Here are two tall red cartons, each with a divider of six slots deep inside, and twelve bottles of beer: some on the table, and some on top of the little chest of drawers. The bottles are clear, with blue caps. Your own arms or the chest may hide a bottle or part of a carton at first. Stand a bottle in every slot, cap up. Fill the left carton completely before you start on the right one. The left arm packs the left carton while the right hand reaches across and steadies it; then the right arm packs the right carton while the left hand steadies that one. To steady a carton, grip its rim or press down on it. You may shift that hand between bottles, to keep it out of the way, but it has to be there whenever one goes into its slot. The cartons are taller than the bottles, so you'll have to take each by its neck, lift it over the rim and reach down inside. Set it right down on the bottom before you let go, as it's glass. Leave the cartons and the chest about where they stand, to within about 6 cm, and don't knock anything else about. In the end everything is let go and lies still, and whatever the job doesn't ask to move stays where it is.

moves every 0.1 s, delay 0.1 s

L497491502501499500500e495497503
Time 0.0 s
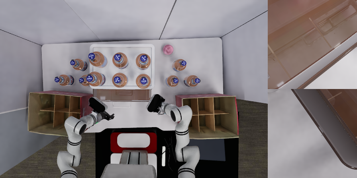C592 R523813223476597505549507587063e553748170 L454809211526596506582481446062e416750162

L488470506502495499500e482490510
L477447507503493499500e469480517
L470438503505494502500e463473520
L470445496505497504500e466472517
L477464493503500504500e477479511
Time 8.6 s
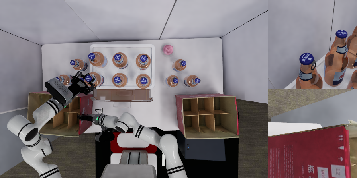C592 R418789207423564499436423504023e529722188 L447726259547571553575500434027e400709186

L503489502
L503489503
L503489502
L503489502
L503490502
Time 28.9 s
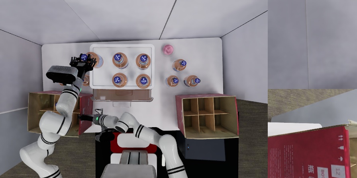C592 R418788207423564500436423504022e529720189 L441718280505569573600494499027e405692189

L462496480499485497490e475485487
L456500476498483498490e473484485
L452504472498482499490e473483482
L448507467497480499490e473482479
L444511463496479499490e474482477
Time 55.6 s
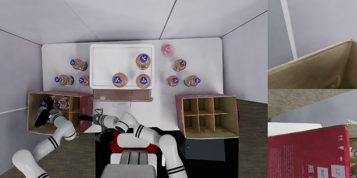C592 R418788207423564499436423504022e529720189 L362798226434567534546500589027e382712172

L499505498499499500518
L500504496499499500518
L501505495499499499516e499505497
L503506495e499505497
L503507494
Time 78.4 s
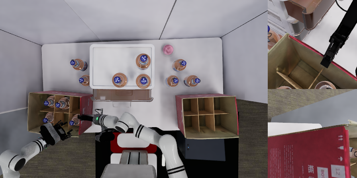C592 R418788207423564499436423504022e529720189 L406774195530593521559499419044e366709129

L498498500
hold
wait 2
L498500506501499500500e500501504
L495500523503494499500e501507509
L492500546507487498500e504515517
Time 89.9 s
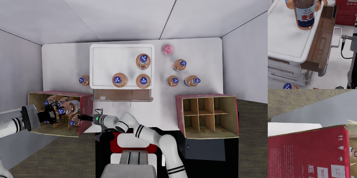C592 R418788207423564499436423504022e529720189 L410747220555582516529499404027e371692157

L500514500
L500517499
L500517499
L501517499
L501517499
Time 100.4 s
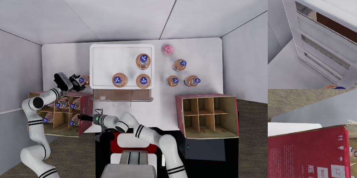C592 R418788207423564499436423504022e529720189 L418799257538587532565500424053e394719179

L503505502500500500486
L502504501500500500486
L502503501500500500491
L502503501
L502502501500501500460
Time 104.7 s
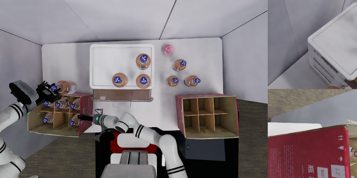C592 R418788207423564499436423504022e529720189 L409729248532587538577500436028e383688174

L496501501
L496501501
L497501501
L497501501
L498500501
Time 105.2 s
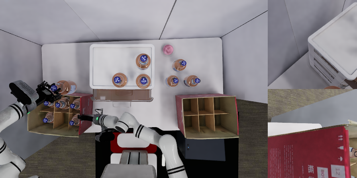C592 R418788207423564499436423504022e529720189 L408729248532587538577500437028e383688174

hold
hold
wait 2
L500500498500499499490e498502498
L498500494500498497490e493505494
L495500487500496495490e488510488
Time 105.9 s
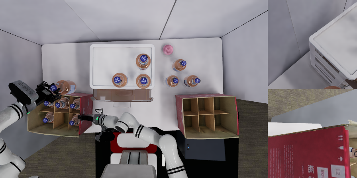C592 R418788207423564499436423504022e529720189 L408729248532586539579499438028e381690172

L492500479499493494490e483513482
L489500471498491494490e480515476
L485499466499490494490e478516470
L481498461499488495490e477516464
L477499457499486497490e479515460
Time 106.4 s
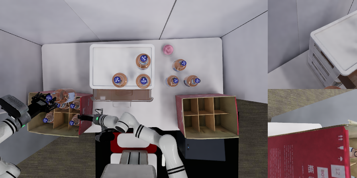C592 R418788207423564499436423504022e529720189 L402728234534583545588490453028e373696160

L475502453499485500490e481512457
L474503452499485502490e484509455
L475505451498485504490e488505456
L476507454498485506490e492502459
L478508458498486507490e495500463
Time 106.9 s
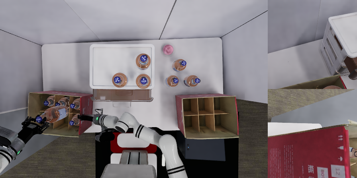C592 R418788207423564499436423504022e529720189 L391728210518585550597493478028e365700140

L480508465498488507490e497499469
L485506473498491505490e499498477
L490504484499494503490e500499486
L494502494499497502490e500499494
L496501499
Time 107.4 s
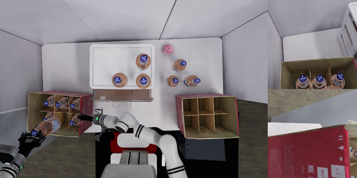C592 R418788207423564499436423504022e529720189 L386731199505587550600500490028e364699129

L498500500
hold
L498500500
L498500500
L498500500
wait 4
L501502500
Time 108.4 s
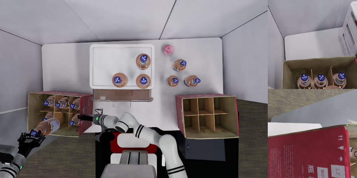C592 R418788207423564499436423504022e529720189 L385731199504587549600500491028e364699129

L502503499500500499490
L502509499e500500487
L501513500e501501483
L501516500
L501515500
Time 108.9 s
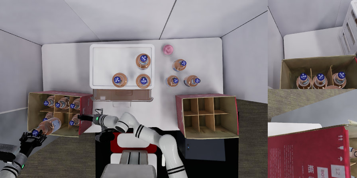C592 R418788207423564499436423504022e529720189 L385735198504587549600500492028e365701125

L501515500
L501515500
L501515500
L501515501
L501511501
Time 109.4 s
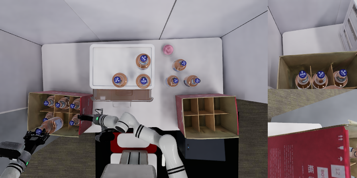C592 R418788207423564499436423504022e529720189 L385743198504587549600500492028e366706123

L501511500
L501513500
Re499494502 L501516500
Re499494502 L501516500
L501515501
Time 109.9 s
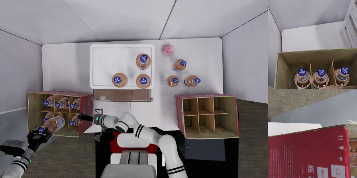C592 R418788207423564499436423504022e529719189 L385749198504587549600500492028e367712121

L501515500
L502515500
L502515500
L502511501
L501511501
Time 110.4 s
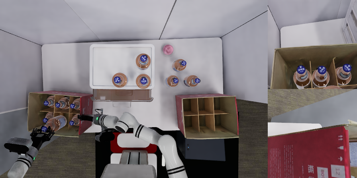C592 R418788207423564499436423504022e529719189 L385756198504587549600500492028e369718119

L501513501
L502515500
L503515500
L502514500
L502515500
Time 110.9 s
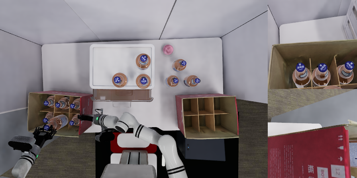C592 R418788207423564499436423504022e529719189 L385763198504587549600500492028e371722117

L502515500
L503515500
L502510501
L502510501
Re499494502 L502513501
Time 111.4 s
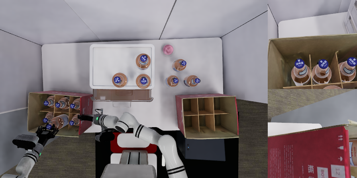C592 R418788207423564499436423504022e529718190 L385770199504587549600500492028e374727115

Re499494502 L503515500
L503515500
L503514501
L502515500
L503515500
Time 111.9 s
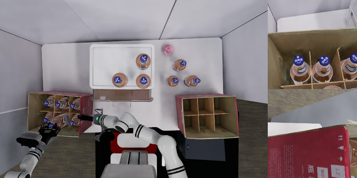C592 R418788207423564499436423504022e529717190 L385777198504587549600500492028e378732113

L503515501
L503510501
L503510501
L503512501
L504514500
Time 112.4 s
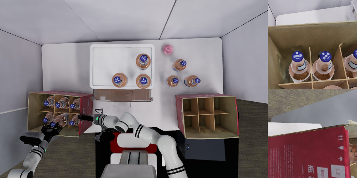C592 R418788207423564499436423504022e529717190 L385784198504587549600500492028e381735111

L504514501
L504514501
L504514501
L504515501
L503514501
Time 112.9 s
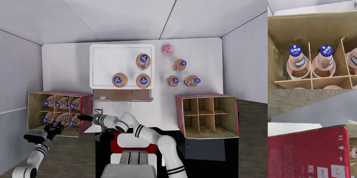C592 R418788207423564499436423504022e529717190 L385792198504587549600500492028e385739109

L504510501
L504510501
L504512502
L504508501
L504506501
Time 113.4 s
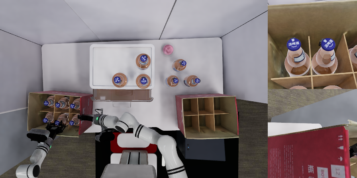C592 R418788207423564499436423504022e529717190 L384797198504587549600500492028e388741108

L505507502
Re499494502 L505508501
Re498494502 L505506501
L504503501500501499518
L504503500500500499518
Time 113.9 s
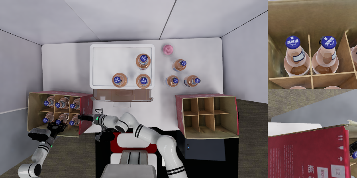C592 R418788207423564499436423504022e528716190 L384800199504587550600500492029e390742107

L505503498499501499515
L506502498
L506502497
L505502497
L504501498
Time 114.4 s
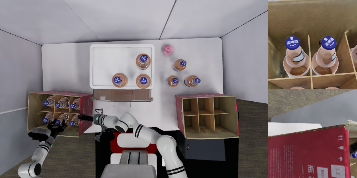C592 R418788207423564499436423504022e528716190 L385800199504587550600500492044e389742108

R500500500500500500524 L502495499
R500500500500500500524 L501489499
R500500500500500500520 L500485501
R498497501500501501505 L500485500
R499498502 L500484500
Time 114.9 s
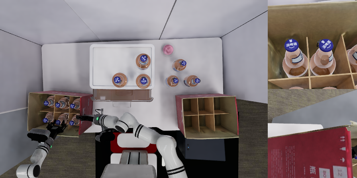C592 R418789206424565499435424504044e528716190 L386795199505587549600499492044e387740108

R499498502 L500484500
R499499502 L500485501
R499499500 L500486501
L500489501
R503494499 L501489500
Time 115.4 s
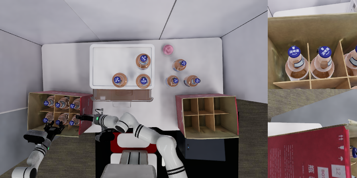C592 R418789206423564499436423504044e529715191 L385788199505587549600499492044e383737110

R506489501 L501488500
R507486503 L500487501
R507487503 L500487501
R507487502 L500487500
R507486501 L500488500
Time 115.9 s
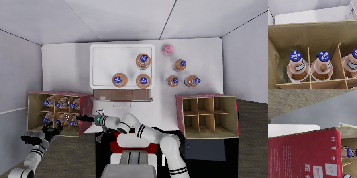C592 R421783206423564499436423505044e532710193 L385782199505587549600499492044e380735111

R507486502 L500488500
R507486502 L501487501
R505492502 L501492501
R502497501 L500497500
hold
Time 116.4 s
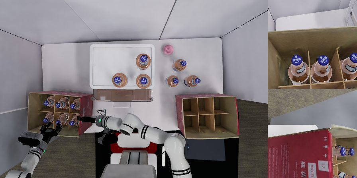C592 R423778207423564500436423504044e535706194 L386778199505587549600499491044e378732112

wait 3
R500499500e501501500
R500495499497501501500e502502500
R500488498494502501500e505502501
R501482500492504501500e507502501
R502477502490505502500e510501501
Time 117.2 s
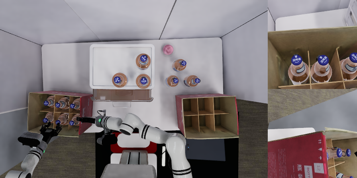C592 R423773206422563498437423512044e537706195 L386778199505587549600499491044e378732112

R505473502488506502500e512502501
R508468506487508502500e514502501
R513465510487509502500e516502501
R518462514486511501500e517502501
R523461518486512501500e518502500
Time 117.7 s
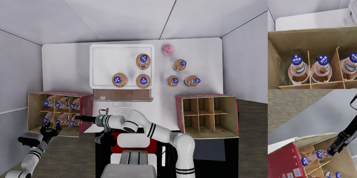C592 R427755209419559494444427540044e544707195 L386778199505587549600499491044e378732112

R528461523486513501500e519503500
R535462527485516500500e519503499
R542463531486518500500e520503498
R549466533486519499500e521503498
R555468536486521499500e520502497
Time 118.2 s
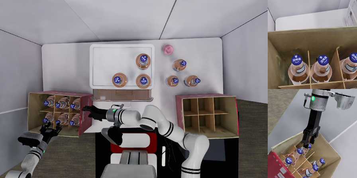C592 R445735223418557503462442572044e553708195 L386778199505587549600499491044e378732112

R559471536486523500500e520502496
R564475534485524500500e521503496
R568479532485525501500e520502495
R570481528485526501500e519502495
R571486524485526502500e518502494
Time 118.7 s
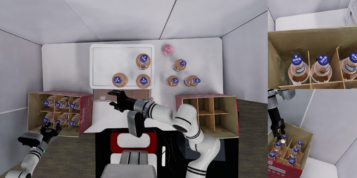C592 R476720239422559521500466594044e562709193 L386778199505587549600499491044e378732112

R568488519486525503500e517502494
R565492515486524503500e516501494
R560494510487522503500e513500495
R554496506488520504500e512501495
R546498503490517504500e510501495
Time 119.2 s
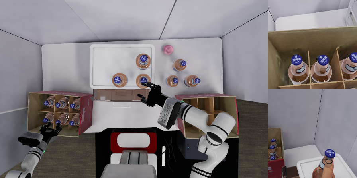C592 R506715246430561537540490591044e569709191 L386778199505587549600499491044e378732112

R537500502492514503500e508501496
R527501500494510502500e506500497
R516501500496506501500e504500498
R508501500498503501500e502500499
R503500500
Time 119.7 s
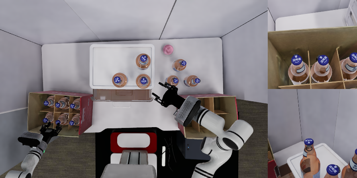C592 R518714247434562542553499585044e572709189 L386778199505587549600499491044e378732112

R502501500
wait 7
L503500503501501500500e500501502
L512500510502504499500e500503506
L525501520504510497500e500507514
L538500531506516496500e501510522
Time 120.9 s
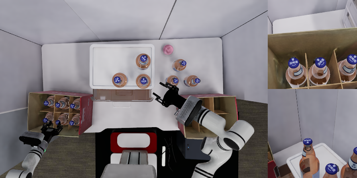C592 R518715247434562542553500585044e572710189 L390778202509586551599499484044e378733116

L552499538507520495500e502511529
L565496542509523494500e503512536
L576493544511527494500e506512540
L586491543513530495500e509511545
L596487539515532495500e513510549
